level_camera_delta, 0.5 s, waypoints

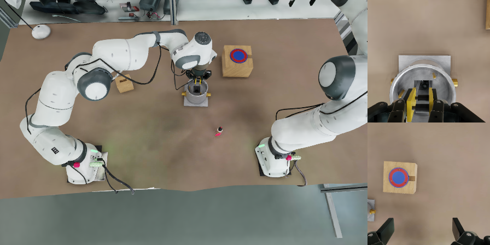R 517 651 808, 1 100 5, 100 -2 6, 87. L 88 1007 647, 2 100 6, 100 -2 -3, 32. Camera 1160, 1 93 36, 100 -1 0

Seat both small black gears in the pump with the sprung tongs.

R500500500500500500499 L497517503500500500468
